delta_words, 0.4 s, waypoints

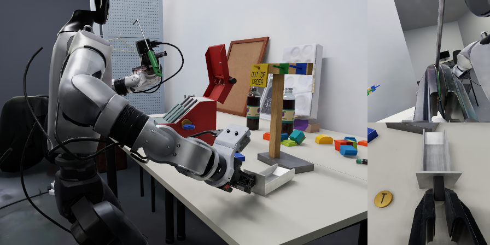R 126 230 550, 66 49 57, 65 1 -76, 12. L -102 -47 876, 5 -48 -88, -94 27 -20, 3. Camera 259, 0 19 98, 100 1 0

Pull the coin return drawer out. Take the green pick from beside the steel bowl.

R left 1 down 3 near 4 tipnear 1 cw 1 tipleft 1 close 12 L up 10 near 7 tipnear 2 cw 2 tipright 1 close 3
